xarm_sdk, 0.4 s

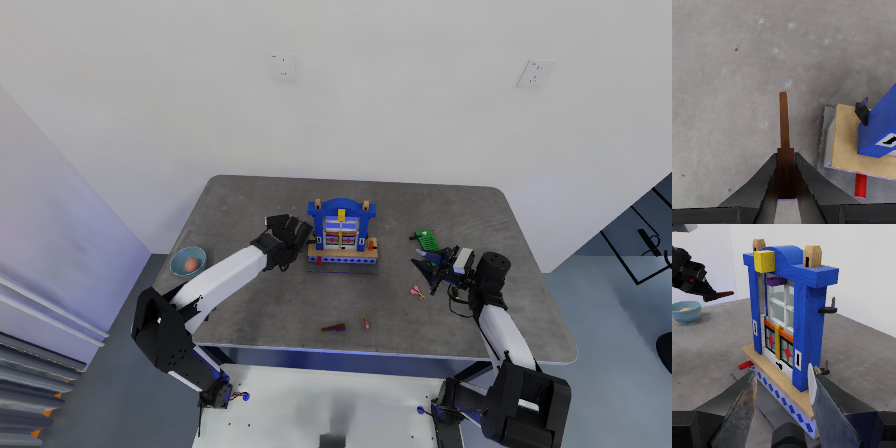R 325 -214 243, 54 83 -14, 83 -55 -3, 32. L 388 160 195, 68 17 -71, 24 -97 0, 10. Camera -105 -5 890, 64 3 -77, 5 -100 1
right.set_servo_cartesian([325.4, -213.8, 243.5, -168.3, -81.9, 45.0])
right.set_gripper_position(305)
left.set_servo_cartesian([387.8, 160.4, 195.4, 179.7, -44.4, 14.3])
left.set_gripper_position(93)

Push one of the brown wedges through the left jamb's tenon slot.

right.set_servo_cartesian([325.7, -214.1, 243.6, -168.6, -81.9, 45.4])
left.set_servo_cartesian([353.2, 103.3, 263.6, 179.9, -45.3, 5.7])
left.set_gripper_position(0)
